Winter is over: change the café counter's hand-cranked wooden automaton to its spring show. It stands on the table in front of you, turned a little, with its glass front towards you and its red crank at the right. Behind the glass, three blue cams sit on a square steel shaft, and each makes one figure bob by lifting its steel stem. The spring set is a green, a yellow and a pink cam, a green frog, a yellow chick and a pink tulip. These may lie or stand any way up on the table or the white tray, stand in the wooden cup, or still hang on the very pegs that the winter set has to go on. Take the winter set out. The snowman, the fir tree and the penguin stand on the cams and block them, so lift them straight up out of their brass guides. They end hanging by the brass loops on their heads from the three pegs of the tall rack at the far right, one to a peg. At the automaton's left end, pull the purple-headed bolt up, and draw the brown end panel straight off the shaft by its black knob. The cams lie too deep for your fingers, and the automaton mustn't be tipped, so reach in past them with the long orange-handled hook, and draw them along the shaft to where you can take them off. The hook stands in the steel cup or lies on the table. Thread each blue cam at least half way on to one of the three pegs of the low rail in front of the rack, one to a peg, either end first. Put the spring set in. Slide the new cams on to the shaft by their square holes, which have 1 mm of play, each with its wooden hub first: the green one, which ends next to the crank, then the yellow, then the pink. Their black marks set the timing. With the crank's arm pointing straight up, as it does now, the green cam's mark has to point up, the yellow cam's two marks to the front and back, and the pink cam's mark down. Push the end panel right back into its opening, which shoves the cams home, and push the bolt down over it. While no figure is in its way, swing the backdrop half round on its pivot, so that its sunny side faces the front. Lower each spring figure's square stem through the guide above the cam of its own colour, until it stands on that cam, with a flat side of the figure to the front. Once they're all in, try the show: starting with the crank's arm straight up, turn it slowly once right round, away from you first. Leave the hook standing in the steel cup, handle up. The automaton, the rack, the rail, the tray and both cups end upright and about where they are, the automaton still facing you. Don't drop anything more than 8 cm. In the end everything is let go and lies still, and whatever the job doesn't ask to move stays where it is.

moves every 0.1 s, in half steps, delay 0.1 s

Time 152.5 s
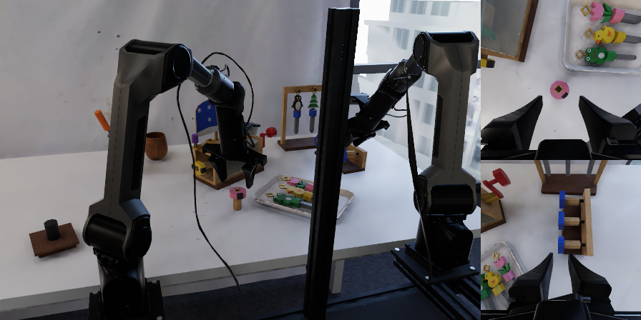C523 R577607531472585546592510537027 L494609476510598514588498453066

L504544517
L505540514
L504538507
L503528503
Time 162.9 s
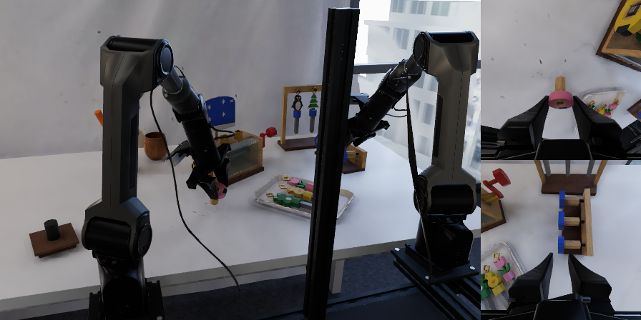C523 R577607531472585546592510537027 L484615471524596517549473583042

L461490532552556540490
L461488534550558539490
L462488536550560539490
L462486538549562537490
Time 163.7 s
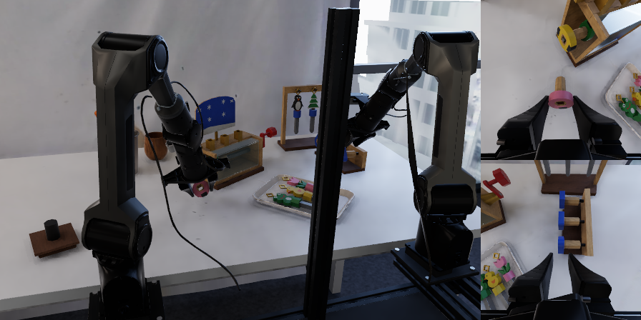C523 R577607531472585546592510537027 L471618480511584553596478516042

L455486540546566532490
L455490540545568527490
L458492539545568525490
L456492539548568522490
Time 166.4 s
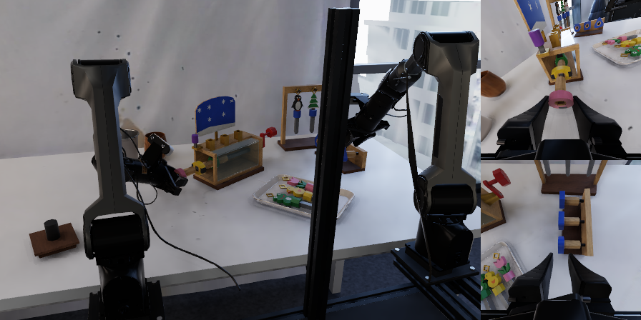C523 R577607531472585546592510537027 L456616501556544570568524431042

L506498501
L504502499
L505504497
L503504497
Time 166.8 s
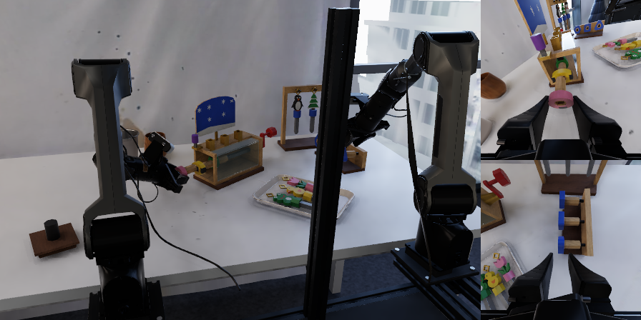C523 R577607531472585546592510537027 L457615501557544570568523430042

L504504499
L504506501
L505504503
L505502505
L507504506
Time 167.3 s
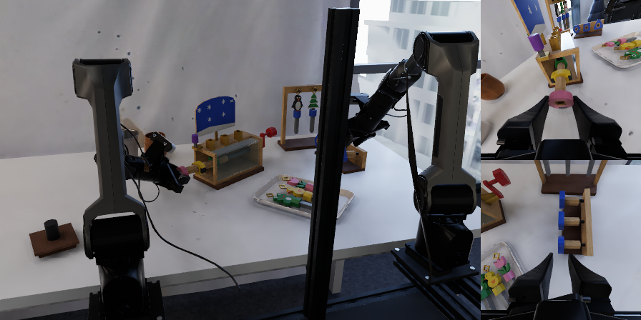C523 R577607531472585546592510537027 L458616502557544569567523430042

L507504506
L508504508
L510502511
L511502513
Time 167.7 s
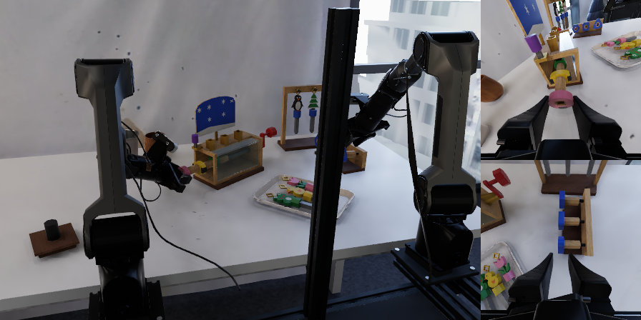C523 R577607531472585546592510537027 L459616502557545569567524429042

L513502515
L511500513
L506500508
L503500505
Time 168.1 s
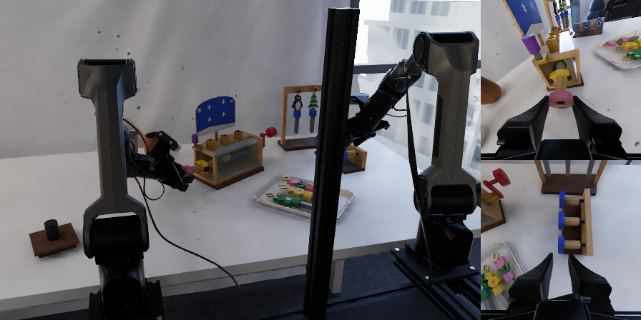C523 R577607531472585546592510537027 L461616504556546569567524429042

L503500505
L503500505
L501500504
hold
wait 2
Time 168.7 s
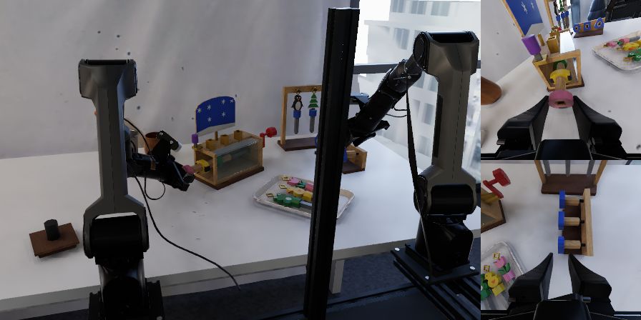C523 R577607531472585546592510537027 L461616504556546569567523430042

hold
L507500506
L515500514
L523500522
L527500525
L527500525
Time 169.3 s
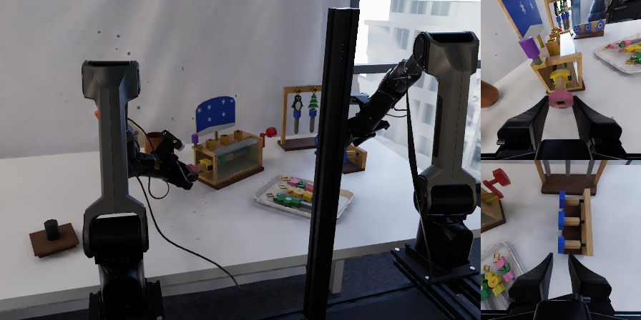C523 R577607531472585546592510537027 L464616507557545569567523430042

L525500525
L518500519
L513500514
L506500508
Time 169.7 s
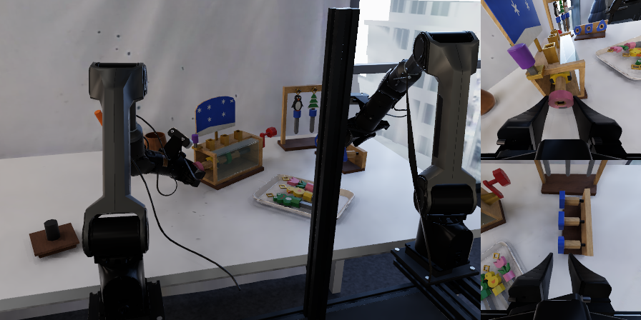C523 R577607531472585546592510537027 L467616511557545569567523430042

L503500505
hold
hold
L500500500500498502514
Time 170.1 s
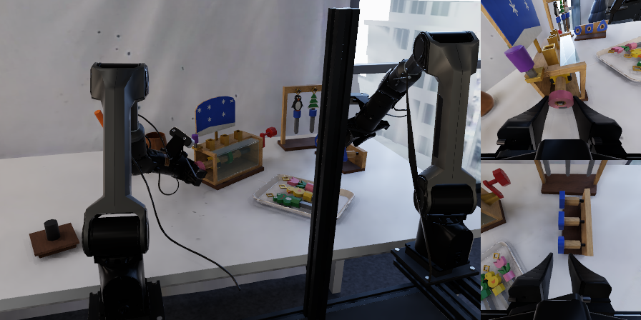C523 R577607531472585546592510537027 L468616511557545569567523430042

L500500500500498502512
L498502500500498502509
L496502499
L497502497
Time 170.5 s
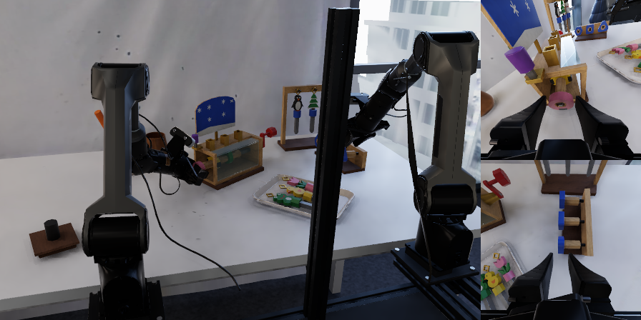C523 R577607531472585546592510537027 L468616512556545569568523430053

hold
L487492485
L474484471
L457480448498498510500
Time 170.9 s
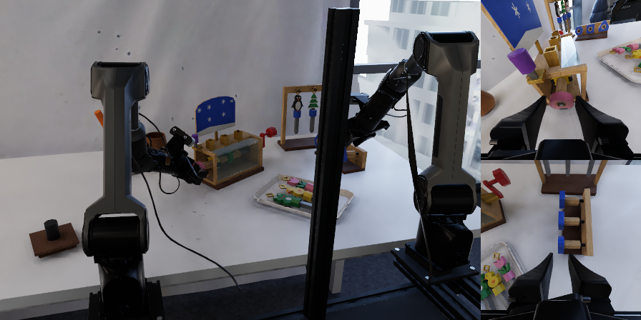C523 R577607531472585546592510537027 L468615511556545570568523431053

L442478432497494520500
L432488424496488540500
L427502420494484558500
L418510416489482569500
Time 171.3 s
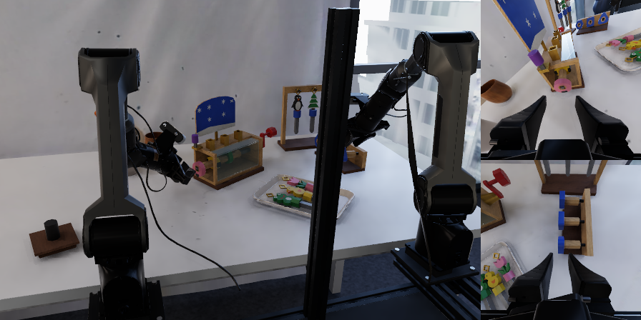C523 R577607531472585546592510537027 L459610501546552572567533433053

L411512417484480572500
L406510411478482573500
L407510407474486572500
L404510403466488570500
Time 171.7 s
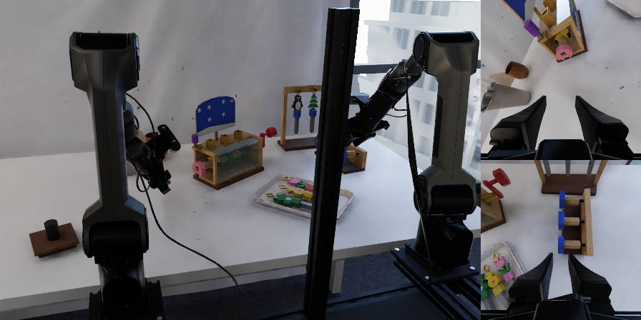C523 R577607531472585546592510537027 L445609487513570570555554436053

L403510398461488567500
L404508404457486557500
L430508425463492540500
L431508419456492537500
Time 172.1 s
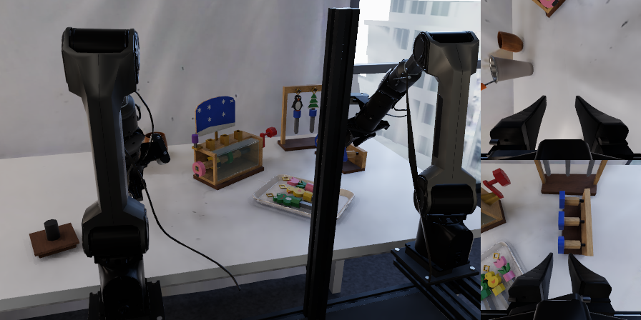C523 R577607531472585546592510537027 L430608473481581556539559429053

L423504411445486530500
L407500399435484531500
L406498397429478520500
L406498395427474511500
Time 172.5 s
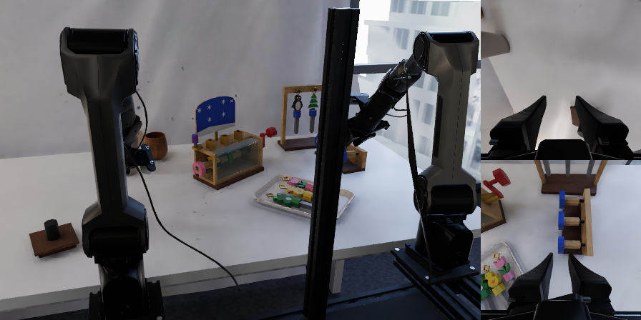C523 R577607531472585546592510537027 L417608460463588529534542416053

L418500404433472498500
L429502411436472491500
L450504428449476488500
L464504444462480487500
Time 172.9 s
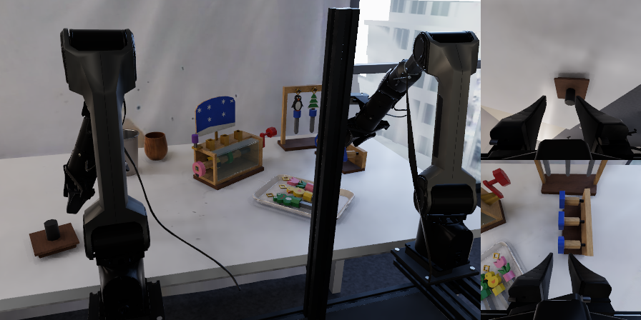C523 R577607531472585546592510537027 L404608447461592492547512413053

L479504466478488490500
L488504481487494495500
L495506488492498498500
L496506491494498499500
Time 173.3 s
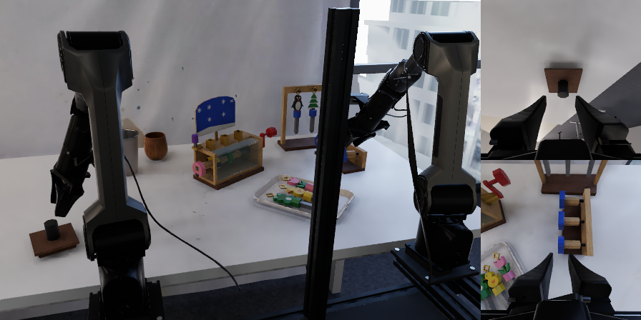C523 R577607531472585546592510537027 L400608442465592480553501415053

L496506491
L496506491
L498504493
L499502496
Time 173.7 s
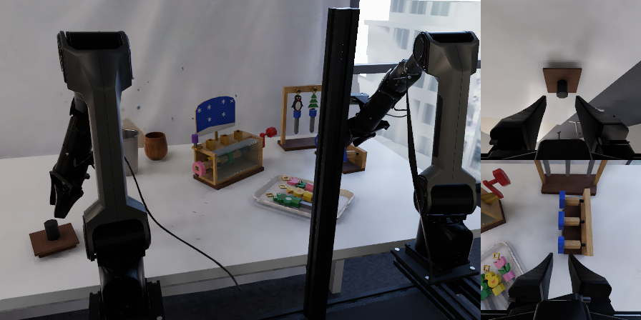C523 R577607531472585546592510537027 L400609442466591478554499416053

hold
hold
hold
L495516495
L488532491500498500500
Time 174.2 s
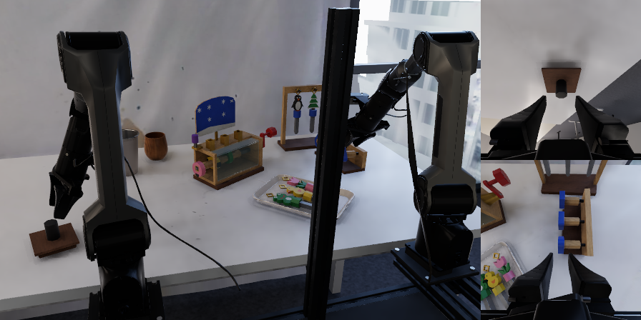C523 R577607531472585546592510537027 L400609441466591477554499416053

L484544488
L481550485500498502500
L482544487
L486538490
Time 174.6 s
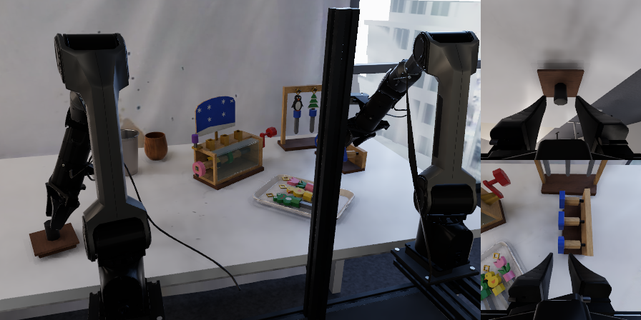C523 R577607531472585546592510537027 L398615439467591476555497417053

L489528493
L493522496
L497514497
L499508498
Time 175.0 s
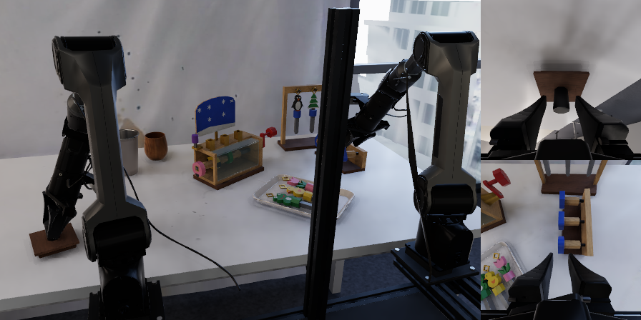C523 R577607531472585546592510537027 L396619438467591476555498417053

L499504496
L499504496
L501504496502502500460
L500504498502502500460
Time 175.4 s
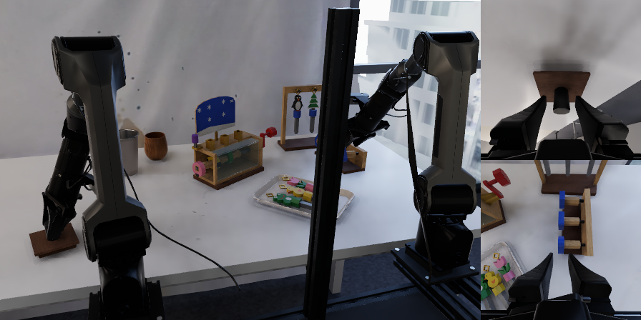C523 R577607531472585546592510537027 L396620438467591476555498417046

L500502498502502500462
L500500500500500502475
L500500500500500500475
L500500500500500500475
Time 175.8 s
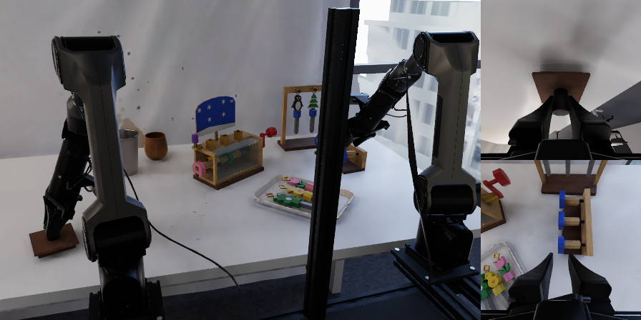C523 R577607531472585546592510537027 L396620438467591476555498417026

L500486500
L502470500
L508450510509504504490
L512432517516506510490
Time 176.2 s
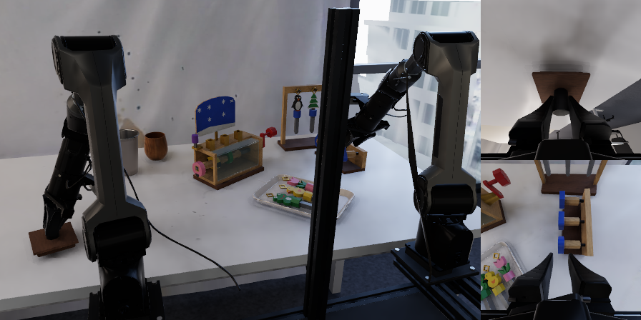C523 R577607531472585546592510537027 L396618438466591477554499416026

L530434538537514515490
L547446553553520519490
L563464571567524514490
L567474588574526510490
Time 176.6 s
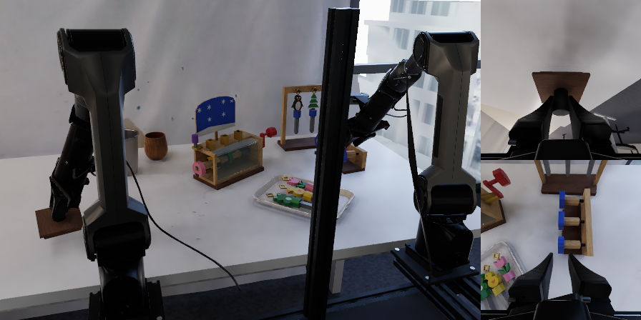C523 R577607531472585546592510537027 L401609442458591498548520415026

L577482599577524496490
L584486603576522484490
L589488606572518468490
L591488607568516457490
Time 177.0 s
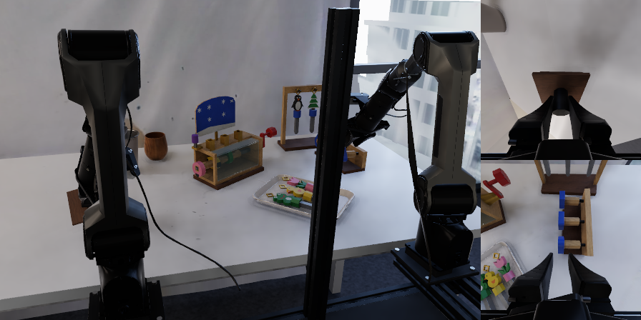C523 R577607531472585546592510537027 L413607455462584538539552424026

L581486600557512452490
L562490573539506458490
L567492572533508450490
L572494575529510439490
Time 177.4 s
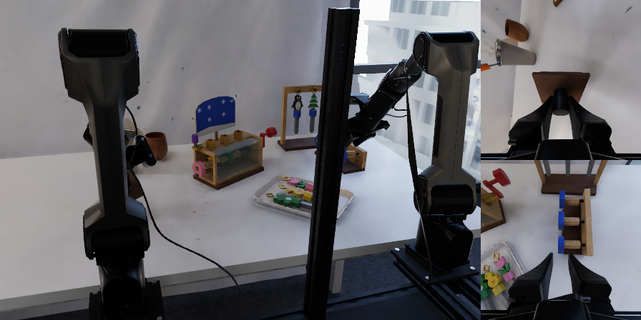C523 R577607531472585546592510537027 L426607468484576563548562437026

L580490587530510429490
L579486591525512424490
L577484589521514423490
L572490584513516421490
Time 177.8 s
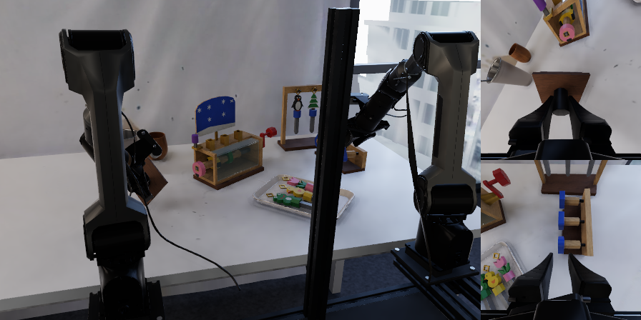C523 R577607531472585546592510537027 L437609480516568571566547441026

L571494579509520422490
L568504574502522424490
L565514570498526425490
L556514559496522441490
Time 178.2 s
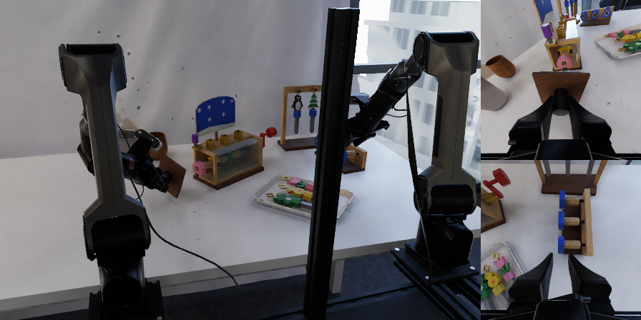C523 R577607531472585546592510537027 L449614491550553568573516434026

L549508551498516458490
L540496541501508478490
L533488535505504489490
L521484526505502495490
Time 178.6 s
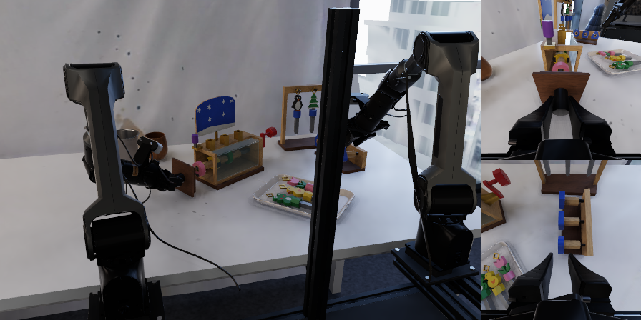C523 R577607531472585546592510537027 L455618498565544562570498428026

L511482521505500495490
L504482517505500495490
L504484515505500497490
L504484515507500498490
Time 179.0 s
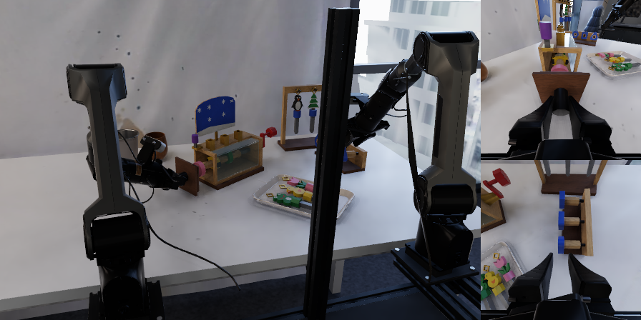C523 R577607531472585546592510537027 L457618499566543562569497428026

L505484514507500498490
L503486511
L502490509
L501494504
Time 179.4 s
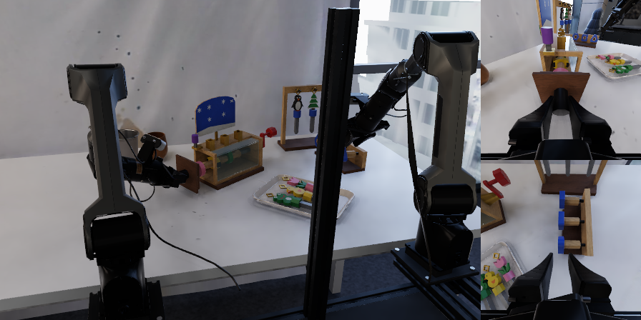C523 R577607531472585546592510537027 L457617500566542562569498428026

hold
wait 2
L503500503
L509498506500502498490
L510498509
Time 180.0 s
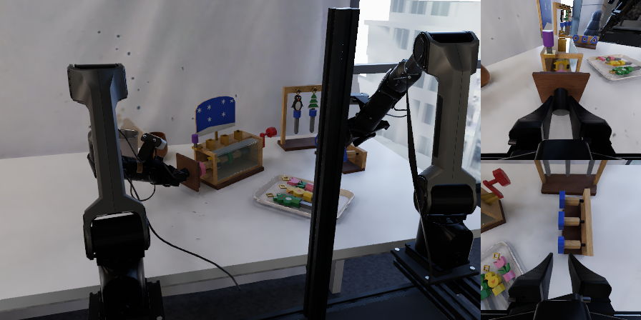C523 R577607531472585546592510537027 L458616501566541563569498428026

L510498509
L507500506
L503500503
hold
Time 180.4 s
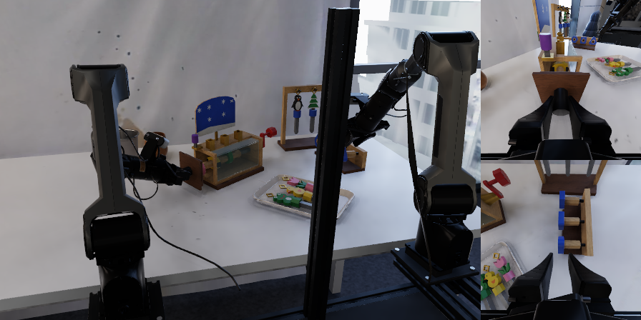C523 R577607531472585546592510537027 L459616502567540562568499427026

hold
L500502502
L501502504
L505502505
L505502505
L504502507
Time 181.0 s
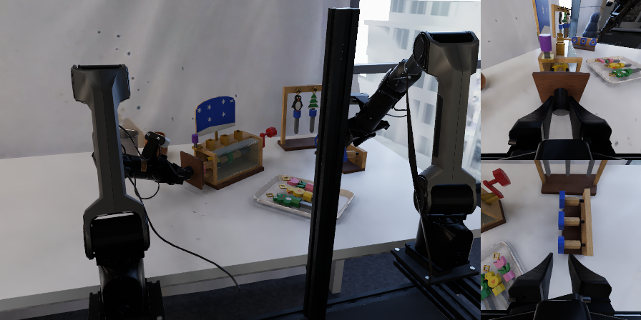C523 R577607531472585546592510537027 L460615503568540562568498427026

L504504509
L508504510
L509504513
L508502510
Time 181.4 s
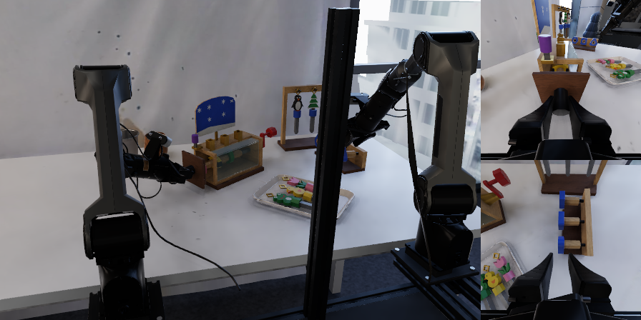C523 R577607531472585546592510537027 L461616504567540562569498427026

L510502511
L512500511
L510502509
L510500509
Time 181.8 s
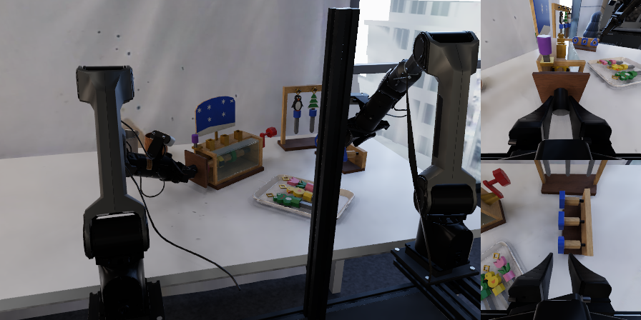C523 R577607531472585546592510537027 L463616506567540562569498427026

L512500511
L510500509
L510500511
L512500511
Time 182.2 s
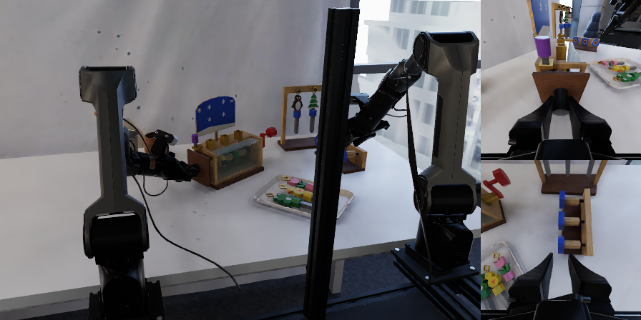C523 R577607531472585546592510537027 L464616507567540562569498428026

L510500509
L510500509
L512500511
L510500511
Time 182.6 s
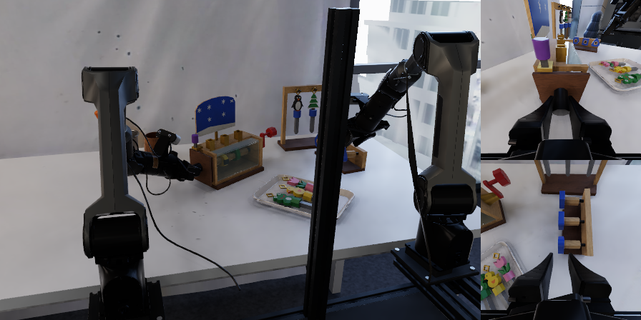C523 R577607531472585546592510537027 L466616509567540562569498428026

L507500506
L503500503
hold
hold
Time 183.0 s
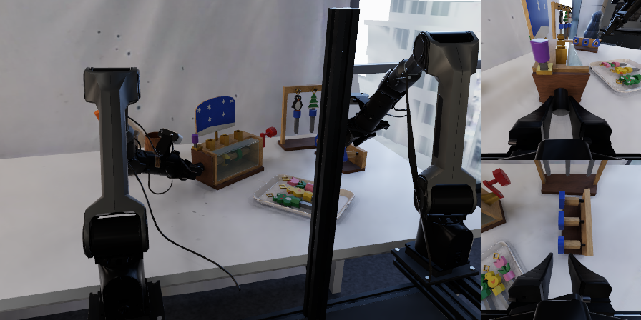C523 R577607531472585546592510537027 L467616510567540562569498427026

L503500503
L503500503
L505500505
L505500505
L505502505
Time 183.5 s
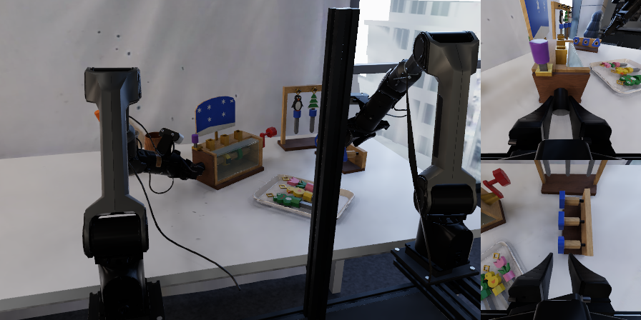C523 R577607531472585546592510537027 L467616510567541562569498427026

L503502505
L501500504
hold
hold
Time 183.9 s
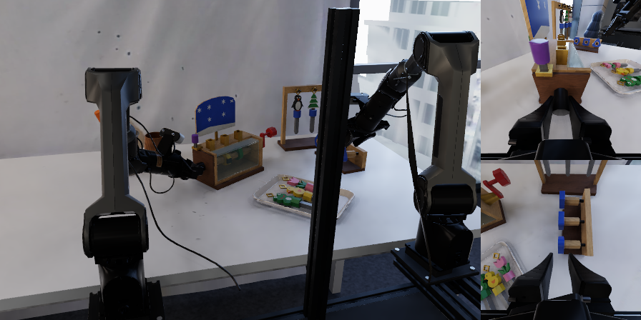C523 R577607531472585546592510537027 L468616510567541562569497428026

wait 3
L501500502500502500516
L501500502500502500516
L501500502502502500513
L499506496
L498508493
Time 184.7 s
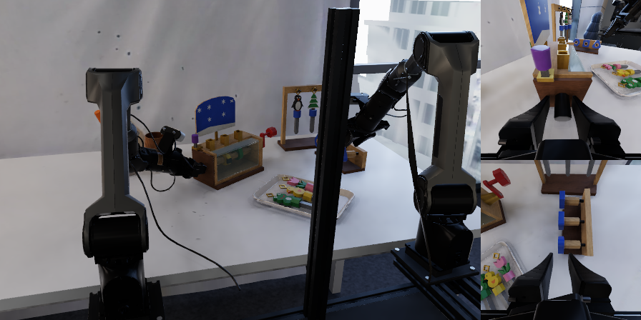C523 R577607531472585546592510537027 L468615512567540563569498427040

L498506493
L498506493
L484496482
L470488470
L462468462505488514500
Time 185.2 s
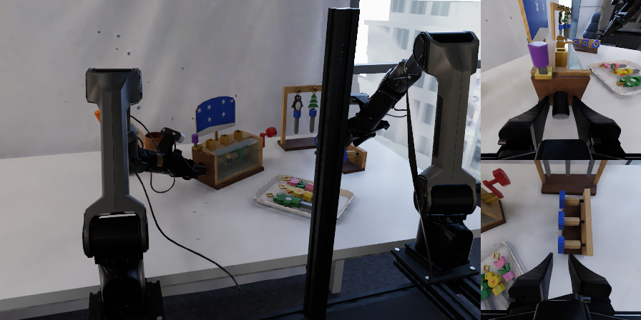C523 R577607531472585546592510537027 L468616510568540562568497427041

L462452462512478526500
L475442469518468544500
L480440479521462557500
L487438485517462566500
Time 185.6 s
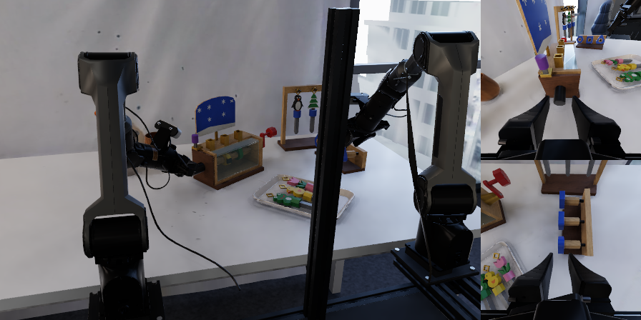C523 R577607531472585546592510537027 L463607504554545571575513435041

L487438486512462567500
L484442490500466558460
L486446490490468549460
L490456500476474529475
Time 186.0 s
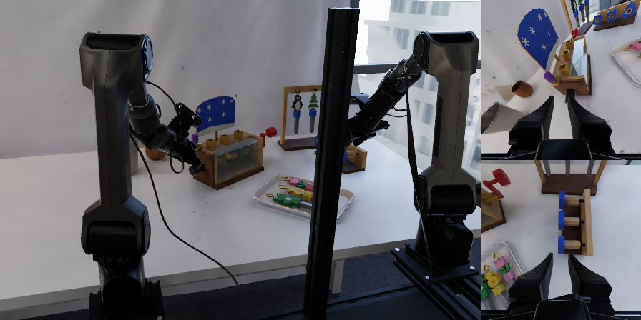C523 R577607531472585546592510537027 L462596501522553582574546450016

L498458510468482515495
L490470514468484503500
L503476513471498491500
L512482519469504476500
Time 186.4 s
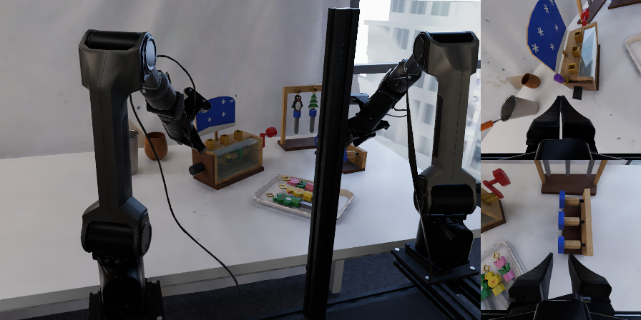C523 R577607531472585546592510537027 L461590503507566575574547452000

L520486536467516459500
L522486545466522446500
L524486545479532441500
L527486542488534439500
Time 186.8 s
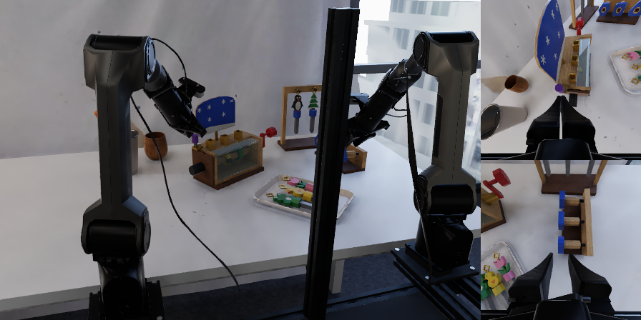C523 R577607531472585546592510537027 L463589511527575561577521440000

L523486532498530450500
L519484525504524460500
L514484512504516474500
L509484504503510486500
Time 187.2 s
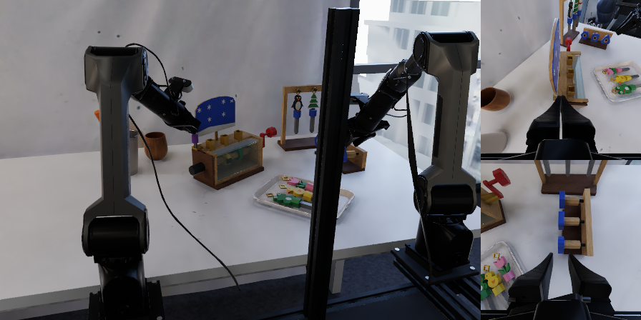C523 R577607531472585546592510537027 L465589517552566554572500430000

L509492498502506492500
L507500498501504496500
L504508499
L505516497
